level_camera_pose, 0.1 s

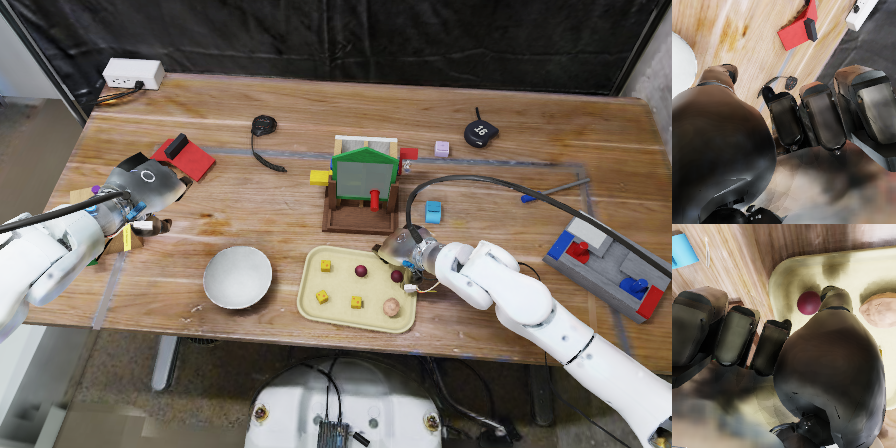R 127 869 408, 0 100 1, 44 1 -90, 49, tips 0 -129 246, 0 -189 247, 13 -139 144, 30 -147 140, 45 -146 122. L -280 660 427, -19 93 31, 23 -26 94, 32, tips -40 138 239, -40 178 238, -17 145 149, 0 151 138, 18 158 128. Camera 900, 0 86 52, 100 0 0
R532717352500600501544501410049t500500500i500500500m500500500r500500500l500500500 L430665357481593531523474594032t500500500i500500500m500500500r500500500l500500500

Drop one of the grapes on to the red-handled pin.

R532719351500600500544500410048 L430665357481593531523474594034
